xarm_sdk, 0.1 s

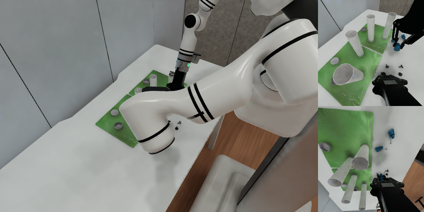R 325 -13 84, -2 44 -90, -100 -3 1, 19. L 327 95 18, 23 -40 -88, -87 -50 0, 3. Camera 22 571 747, 37 -57 -73, -84 -54 0
right.set_servo_cartesian([324.8, -13.4, 84.3, 179.3, 26.1, -88.9])
right.set_gripper_position(265)
left.set_servo_cartesian([326.6, 95.2, 17.7, -180.0, -27.8, -60.1])
left.set_gripper_position(36)

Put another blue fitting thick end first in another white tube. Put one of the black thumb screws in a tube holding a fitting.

right.set_servo_cartesian([333.6, -11.4, 121.6, 180.0, 26.2, -88.6])
right.set_gripper_position(165)
left.set_servo_cartesian([326.4, 94.7, 17.8, -180.1, -27.8, -60.0])
left.set_gripper_position(0)
